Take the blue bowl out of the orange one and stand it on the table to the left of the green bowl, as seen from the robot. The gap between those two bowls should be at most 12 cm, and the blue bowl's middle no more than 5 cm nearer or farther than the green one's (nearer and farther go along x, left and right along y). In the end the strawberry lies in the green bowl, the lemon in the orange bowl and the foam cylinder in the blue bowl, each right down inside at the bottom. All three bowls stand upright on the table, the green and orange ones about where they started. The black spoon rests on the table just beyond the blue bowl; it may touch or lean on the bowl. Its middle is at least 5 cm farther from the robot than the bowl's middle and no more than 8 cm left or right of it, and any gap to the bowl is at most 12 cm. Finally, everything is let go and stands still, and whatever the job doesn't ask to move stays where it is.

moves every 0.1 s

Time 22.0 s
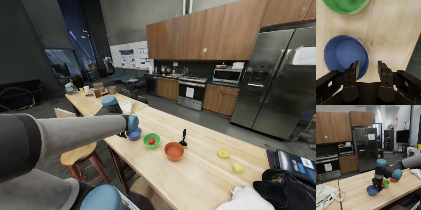C526 R441627392510598520455522413042

R500499501501500500526
R500499501501500500514
hold
hold
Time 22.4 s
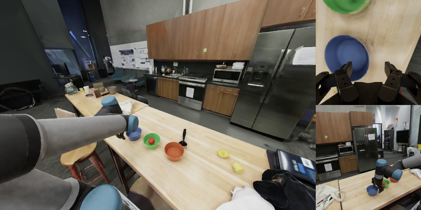C526 R441627392510597520455523414062

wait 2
R504499502
R517497509499500499500
R537495518497500499500
R559493525495501499500
R580492527495501499500
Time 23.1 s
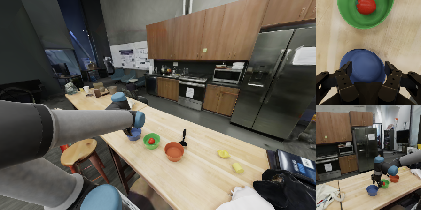C526 R452626397511598517455520413062

R599492525494501500500
R616493519494501500500
R631495509493501502500
R641498494493501502500
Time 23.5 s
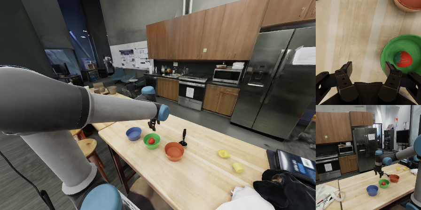C526 R499623404511599508454512412062

R647501477494501504500
R647503460495501504500
R642506445496501505500
R630508434496501505500
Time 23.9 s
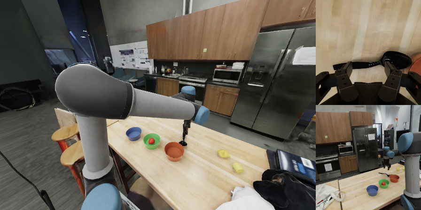C526 R546623392507600502452505412062

R615510427497501505500
R597511426499501504500
R577511432500501503500
R555509445500501503500
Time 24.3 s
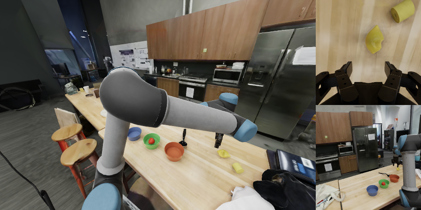C526 R585627363501600500451501413062

R533506465
R514503484
R504502496
R500501500
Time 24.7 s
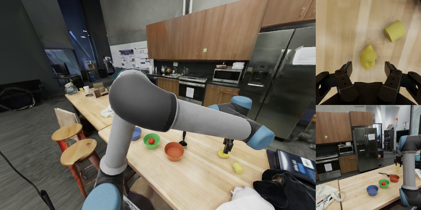C526 R591628356500600500451500413062

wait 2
R500506501500506500500
R500512501500513500500
R500513501500514500500
R500514500500507500500
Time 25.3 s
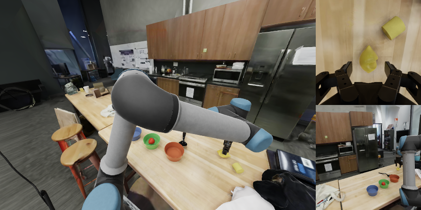C526 R591631356500600500441500420062

R499515500
R499518500
R499519500
R499519500
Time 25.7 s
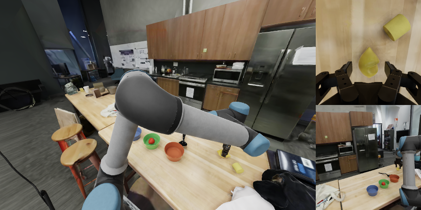C526 R592637356500600500440500420062

R498518500
R498511500
R499506500
R499503500
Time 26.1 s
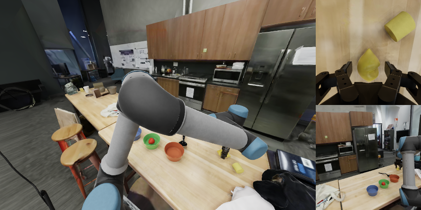C526 R591640356500600500440500420062

R499503500
R499502500
hold
R499501500500500501460
R499500500500500501460
R500498500500500500460
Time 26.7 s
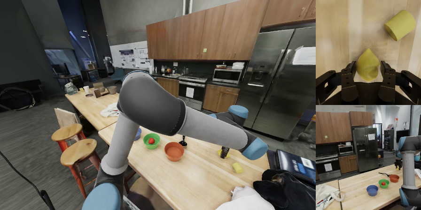C526 R591640356499600500440500420043

R501495500500500500460
R500489500500500500460
R500484500500500500460
R501480500500500499460
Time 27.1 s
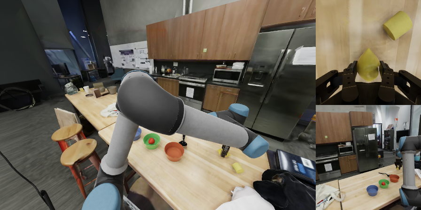C526 R591638356499600500440499420041

R501480500
R501479500
R501479500
R502479501
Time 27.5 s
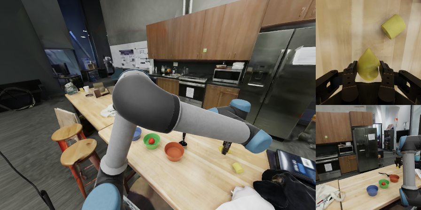C526 R591633356499600500440499420041

R501479501
R501479500
R501478500
R501484500
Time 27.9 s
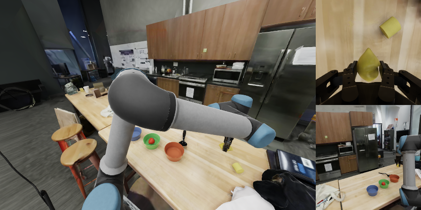C526 R591626356499600500440499420041

R501491500
R501495500
R501496500
R501496500
R500496500
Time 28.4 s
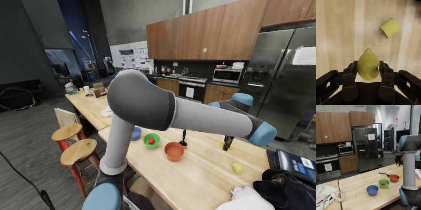C526 R591625357500600500440500420041

R500497500
hold
hold
hold
R492498502500501500490
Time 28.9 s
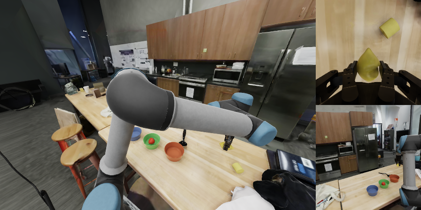C526 R591624356500600500440500420041

R471494508500504500490
R440490515500509500490
R412489518500512500490
R392491516500515500490
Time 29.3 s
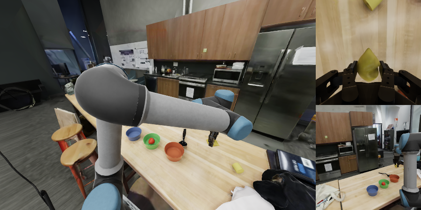C526 R568621362500600500431500428041

R384498510500516500490
R385505504500516500490
R396511498500514500490
R417512495500511500490
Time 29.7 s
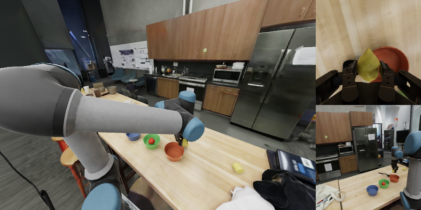C526 R528622363500600500419500442041

R447510495500508500490
R476506497500504500490
R494503499
R499502500
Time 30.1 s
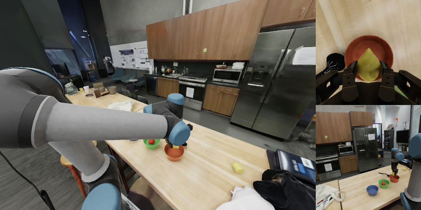C526 R519624362500600500416500446041

R499502500
R499502500
R500502499
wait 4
R500507500
R499512500
R499517500
R500516500
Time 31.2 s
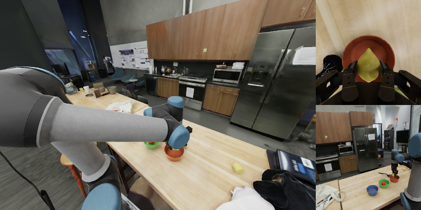C526 R519628362500600500416500446041

R500513500
R500513500
R499514500
R500517500
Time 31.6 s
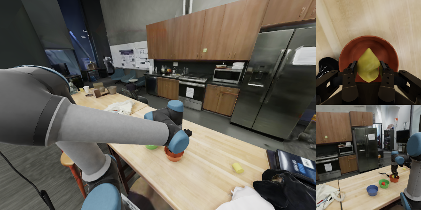C526 R519633362500600500416500446041

R500516500
R500513500
R499509500
R499507500
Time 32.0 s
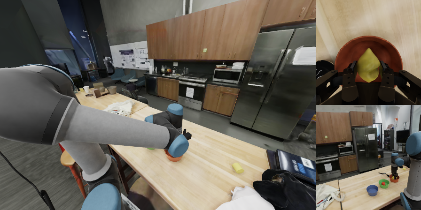C526 R519637362500600500416500446041

R500504500
hold
hold
hold
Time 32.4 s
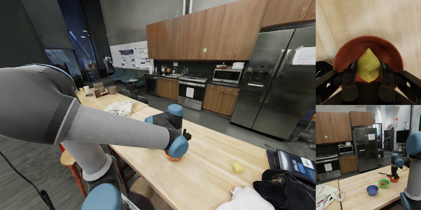C526 R519638362500600500416500446041

R500500500500500500514
R500500500500500500514
R500494500500500500514
R500488500500500500511
